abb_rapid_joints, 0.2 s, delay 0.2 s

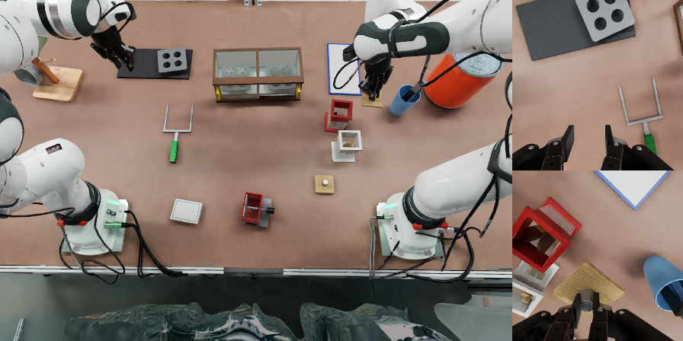R joints 13 -3 8 -139 -6 116 -13, 367 -411 173, -26 -23 -94, 62 -78 2, 18. L joints 34 -22 -49 -141 -19 123 14, 427 416 241, 0 0 -100, -25 -97 0, 41. Camera -234 -27 1034, 36 1 -93, 1 -100 -1
T_ROB_R: MoveAbsJ [13.3,-3.5,8.0,-138.7,-6.3,115.7,-12.9], vmax, fine, tool0;
T_ROB_R: g_MoveTo 18.4;
T_ROB_L: MoveAbsJ [34.5,-21.9,-48.9,-140.7,-19.0,123.2,14.1], vmax, fine, tool0;
T_ROB_L: g_MoveTo 40.6;

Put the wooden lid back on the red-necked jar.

T_ROB_R: MoveAbsJ [16.7,-0.9,12.1,-133.5,-2.1,112.5,-7.3], vmax, fine, tool0;
T_ROB_R: g_MoveTo 0.0;
T_ROB_L: g_MoveTo 39.9;
